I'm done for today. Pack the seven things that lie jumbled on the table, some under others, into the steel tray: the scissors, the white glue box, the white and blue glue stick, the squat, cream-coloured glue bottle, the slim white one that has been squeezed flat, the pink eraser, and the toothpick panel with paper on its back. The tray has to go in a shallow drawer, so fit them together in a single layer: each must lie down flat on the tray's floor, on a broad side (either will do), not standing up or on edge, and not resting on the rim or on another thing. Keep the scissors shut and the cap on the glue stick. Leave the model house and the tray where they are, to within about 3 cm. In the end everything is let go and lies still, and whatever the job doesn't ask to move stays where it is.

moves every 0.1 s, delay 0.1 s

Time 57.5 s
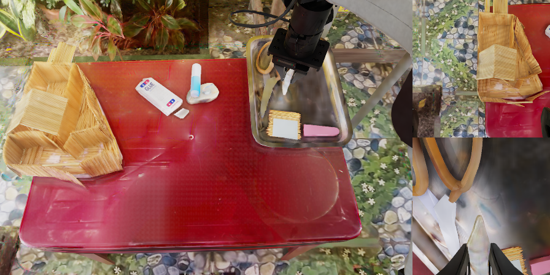C563 R549633348504600501590497457018 L414568305497588547600501505098

R501526500500507500500
R501531498499506500500
R500526499499504500500
R500519499
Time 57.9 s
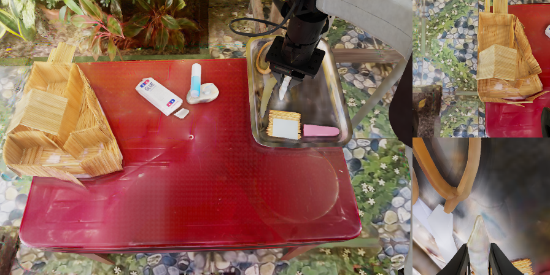C563 R549639348504600501589497454018 L414568305497588547600501505098

R500513499
R500510498
R500508497
R501508497
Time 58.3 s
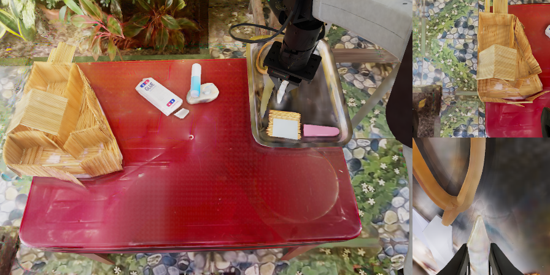C563 R548642349504600502588498453018 L414568305497588547600501505098

R502507495
R502507495
R501506494
R501505495
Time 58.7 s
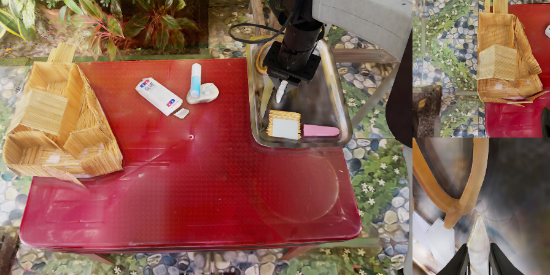C563 R548643349504600502588498453018 L414568305497588547600501505098

R501505494
R502505494
R501505495
R500502497
hold
R500500500500500500514
